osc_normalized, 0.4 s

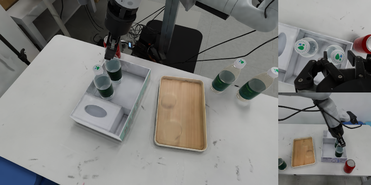R 480 -205 184, 23 -28 -93, -77 -63 0, 48. Camera 685 126 595, -34 -31 -89, -68 74 0

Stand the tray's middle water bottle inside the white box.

[-0.014, 0.015, 0.075, 0.003, 0.004, 0.000, -0.19]
